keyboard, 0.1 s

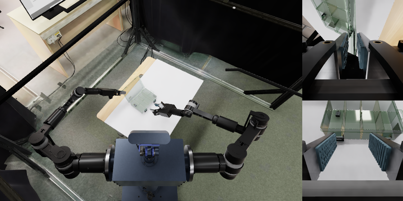R 24 1284 674, -60 64 47, 61 -1 79, 49. L -217 1231 780, 71 61 35, -68 48 55, 13. Camera 1366, 0 87 50, 100 0 0

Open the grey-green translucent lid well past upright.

L> d5 r3 s5 i2 j2 x4
